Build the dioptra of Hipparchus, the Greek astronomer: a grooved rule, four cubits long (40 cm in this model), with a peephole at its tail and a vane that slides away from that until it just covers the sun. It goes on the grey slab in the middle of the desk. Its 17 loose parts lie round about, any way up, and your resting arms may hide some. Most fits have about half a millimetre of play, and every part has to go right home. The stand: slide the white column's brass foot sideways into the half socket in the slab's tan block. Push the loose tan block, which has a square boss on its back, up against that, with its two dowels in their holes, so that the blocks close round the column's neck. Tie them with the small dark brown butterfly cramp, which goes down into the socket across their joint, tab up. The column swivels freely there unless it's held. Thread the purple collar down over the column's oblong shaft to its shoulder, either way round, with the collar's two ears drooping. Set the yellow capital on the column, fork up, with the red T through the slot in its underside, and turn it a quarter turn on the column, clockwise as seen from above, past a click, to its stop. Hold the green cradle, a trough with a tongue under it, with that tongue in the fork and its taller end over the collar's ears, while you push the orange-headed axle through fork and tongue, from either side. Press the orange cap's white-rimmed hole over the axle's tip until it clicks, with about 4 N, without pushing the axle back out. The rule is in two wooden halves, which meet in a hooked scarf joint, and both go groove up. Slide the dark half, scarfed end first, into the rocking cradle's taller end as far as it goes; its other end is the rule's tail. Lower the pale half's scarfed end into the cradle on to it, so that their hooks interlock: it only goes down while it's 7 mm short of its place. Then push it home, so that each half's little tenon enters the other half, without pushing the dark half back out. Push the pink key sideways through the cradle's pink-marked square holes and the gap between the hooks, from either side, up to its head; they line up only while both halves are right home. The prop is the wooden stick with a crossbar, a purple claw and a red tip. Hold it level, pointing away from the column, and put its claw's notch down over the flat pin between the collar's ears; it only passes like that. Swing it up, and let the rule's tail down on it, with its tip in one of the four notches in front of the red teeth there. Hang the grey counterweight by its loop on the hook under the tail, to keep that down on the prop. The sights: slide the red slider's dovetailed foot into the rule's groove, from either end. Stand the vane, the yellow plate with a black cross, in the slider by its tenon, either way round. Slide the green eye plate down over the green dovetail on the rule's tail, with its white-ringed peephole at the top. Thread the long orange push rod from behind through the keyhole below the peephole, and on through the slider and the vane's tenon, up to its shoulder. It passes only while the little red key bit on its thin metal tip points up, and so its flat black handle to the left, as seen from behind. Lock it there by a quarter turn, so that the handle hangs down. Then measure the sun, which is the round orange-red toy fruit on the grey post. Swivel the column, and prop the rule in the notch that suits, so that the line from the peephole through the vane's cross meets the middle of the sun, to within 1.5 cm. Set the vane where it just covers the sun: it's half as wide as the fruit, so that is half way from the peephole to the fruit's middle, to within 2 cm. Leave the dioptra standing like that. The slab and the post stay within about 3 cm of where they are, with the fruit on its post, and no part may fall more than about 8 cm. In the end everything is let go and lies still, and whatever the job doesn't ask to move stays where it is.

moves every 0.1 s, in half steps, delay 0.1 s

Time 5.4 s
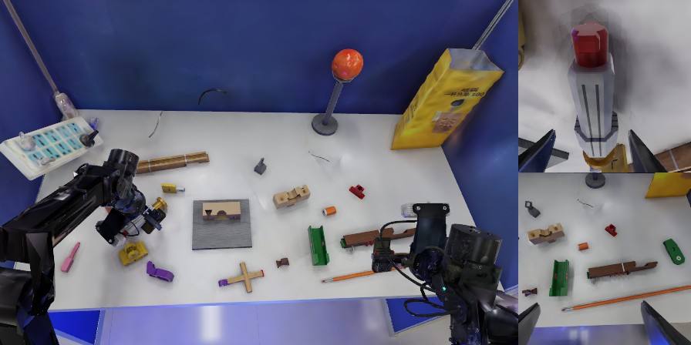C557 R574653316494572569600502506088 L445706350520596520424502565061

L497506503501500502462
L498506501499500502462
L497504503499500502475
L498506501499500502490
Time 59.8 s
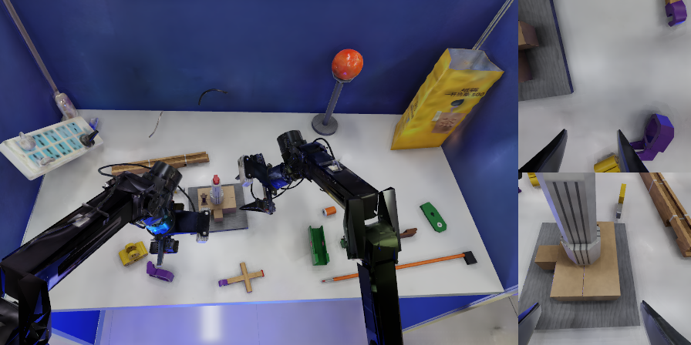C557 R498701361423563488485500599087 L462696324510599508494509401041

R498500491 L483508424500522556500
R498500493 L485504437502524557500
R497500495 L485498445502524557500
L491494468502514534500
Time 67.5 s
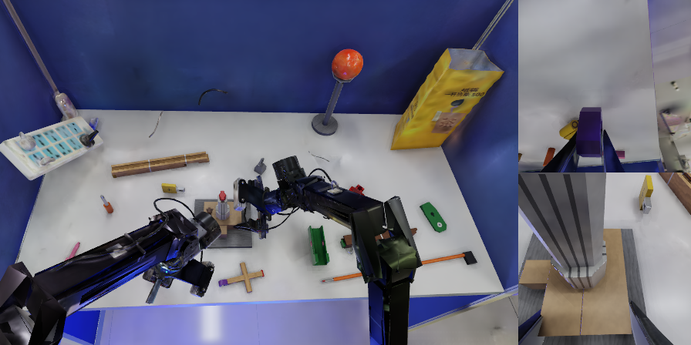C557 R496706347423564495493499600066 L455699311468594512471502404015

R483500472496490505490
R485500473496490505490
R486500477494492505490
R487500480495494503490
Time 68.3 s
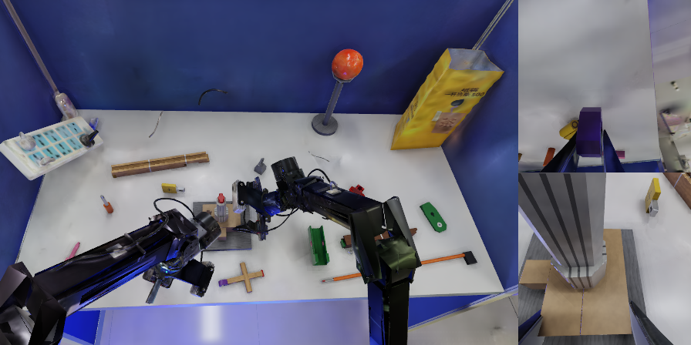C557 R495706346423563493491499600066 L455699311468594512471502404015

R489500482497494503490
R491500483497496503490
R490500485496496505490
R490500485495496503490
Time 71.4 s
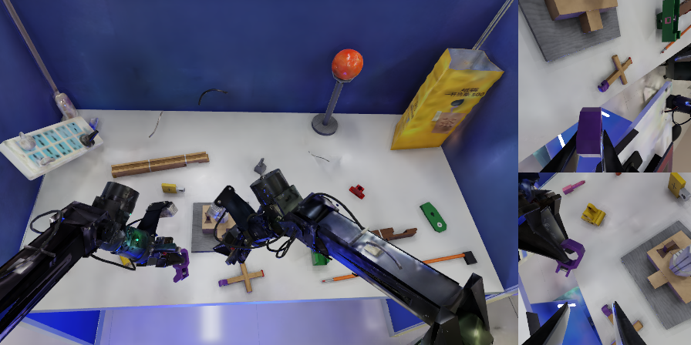C557 R484674312431573500545543578037 L470682311568573503573432491015

R441468447473576519500 L510432509463458447490
R465468485487556517500 L508454507477474464490
R485474523499534512500 L508476502491490483490
R498480541507522506500 L506492502498498493490
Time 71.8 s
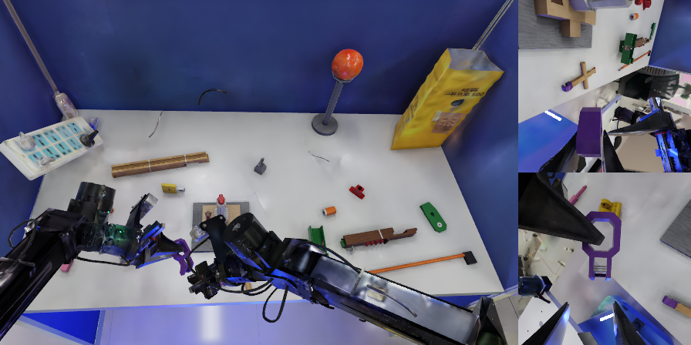C557 R477672301429570508561555557037 L471673311581559507557419516015

R499482537509516505500 L504496501
R498482535509514505500 L504494501
R499482533511512505500 L504494501
R498484527509510505500 L503496503
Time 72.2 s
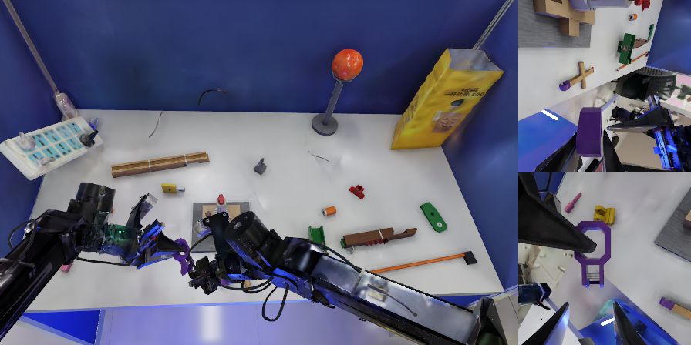C557 R477672303429569512563555555037 L471673311581558507556419516015

R499488516505506504500
R500494508
R499496504
hold
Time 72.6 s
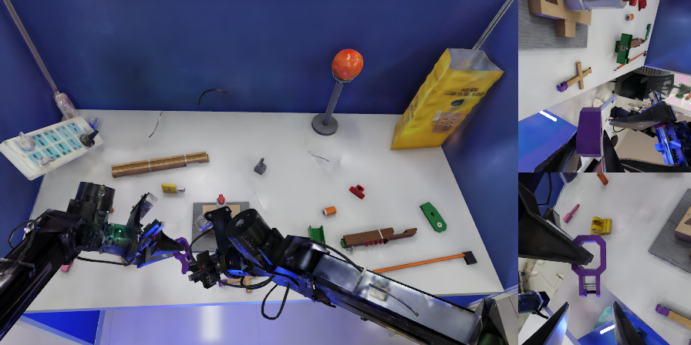C557 R477670305428568515563555555037 L471673312582557508555418515015

hold
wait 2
R489510503
R480518504
R478522504
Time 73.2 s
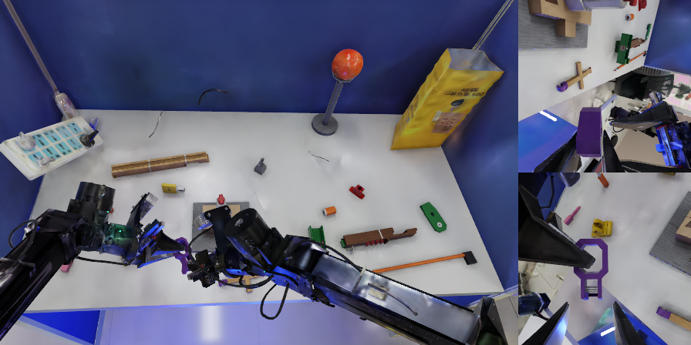C557 R475671306428568515563555555037 L471673312582557507555418516015

R482520503
R484514504502500499500
R484514504
R487514502
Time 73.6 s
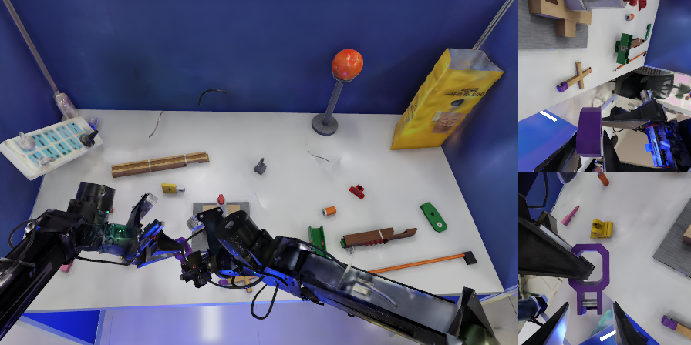C557 R472674307428568516564554555037 L471673312582557507555418516015

R489516503
R489514503
R489512503
R494508500
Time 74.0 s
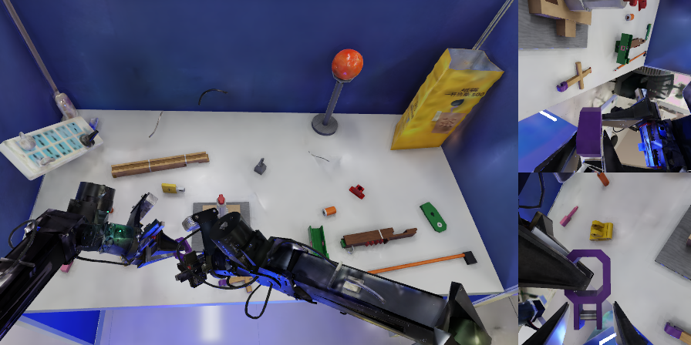C557 R470676307428568516564554555037 L471673312582557507555418516015

R496506499
R498504499500500500473
R501506498501500498473
R501506498498500499484
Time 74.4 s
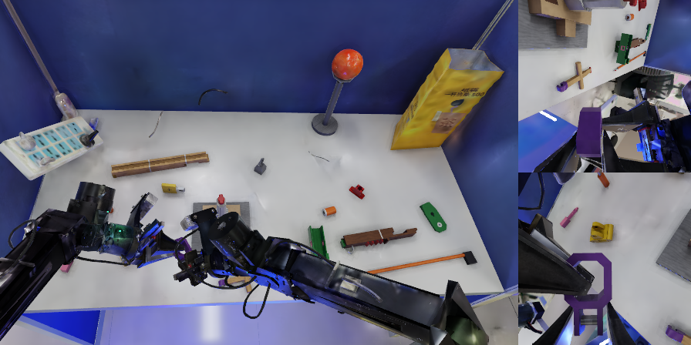C557 R470676308429568518565553555020 L471673312582557507555418516015

R497504495498498499490
R497504495498498499490
R497504495498498499490
R497502495
R499502496
R499502496
R499502496
R499502496
R499502496
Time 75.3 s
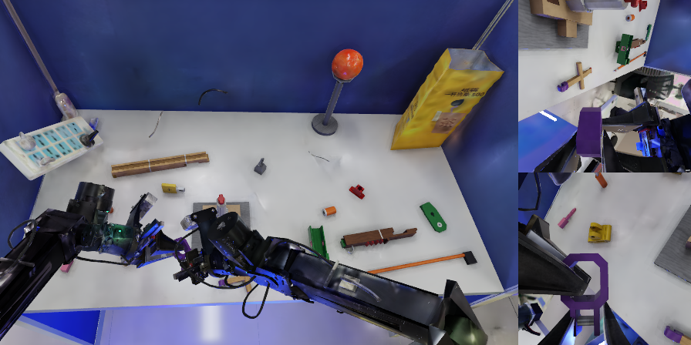C557 R470677308429568517564553555020 L471673312582557508555418516015

R501502496
R501500496
R499502496
R501502496
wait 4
L502498501
L502498501502500499514
L500498500502500499512
L500498500502500499509
R503498511
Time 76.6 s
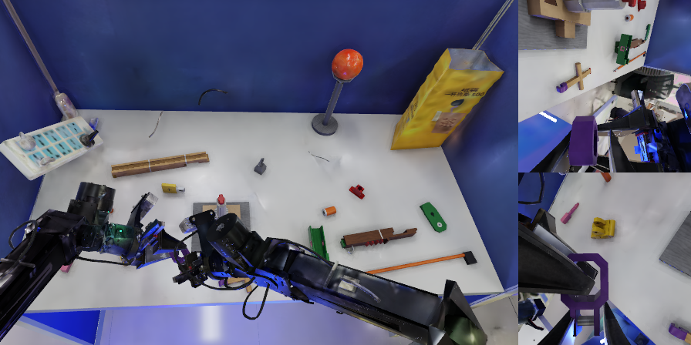C557 R470677306428568514563554555020 L472673312582557508555418515026

R503498511
R503498511
R503498511
R503498511
R502498509 L480488496
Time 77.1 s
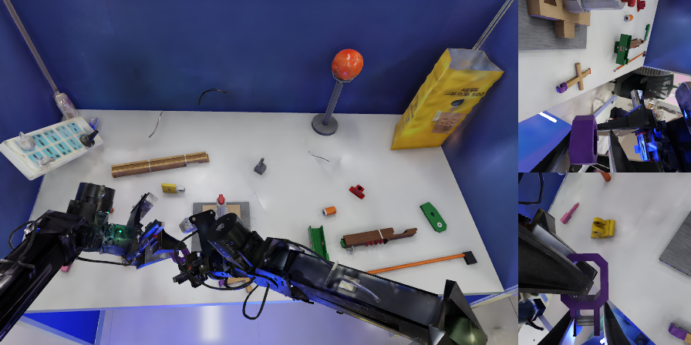C557 R470677306429568515563554555020 L472673312582556508555418515026

R500498506 L462476495
R518480537497518482490 L445468496517504507500
R538462570492532462490 L439468494532508512500
R562464587494544450490 L448478501553510518500
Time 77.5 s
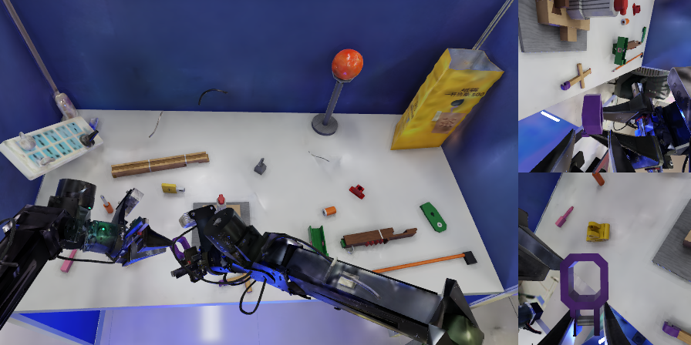C557 R471672313436574521573548549020 L463667312582556513556417506026

R579484580492546443490 L457488506566512524500
R569506564494538448490 L459494513573510530500
R554518558498530458490 L456494516572508532500
R543526552502526465490 L455492518571508536500
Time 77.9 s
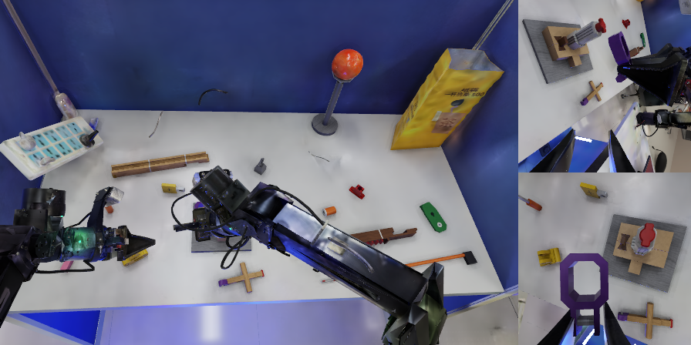C557 R482671329468590531593523528020 L455664313576556533565431469026

R539524553503524470490 L455490518570506537500
R534528546504520474490 L455486518569504541500
R530534540505518476490 L453484517569502543500
R520538523503512484490 L451480517567500547500
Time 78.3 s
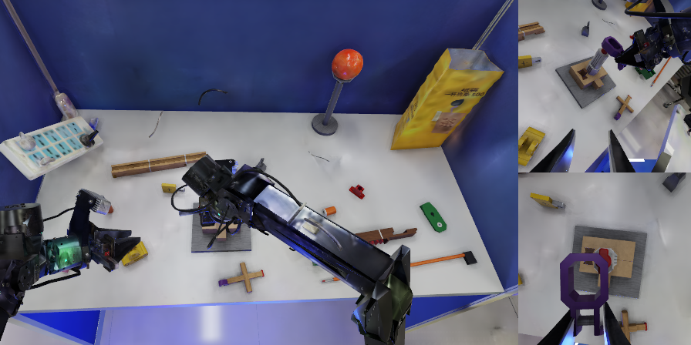C557 R487677338488593535598507517020 L448660315566552554574466442026

R510538509502506492490 L451480517565498548500
R506526502 L467488513542498533500
R508522494 L480498511518496518500
R503510497 L489504509502496507500
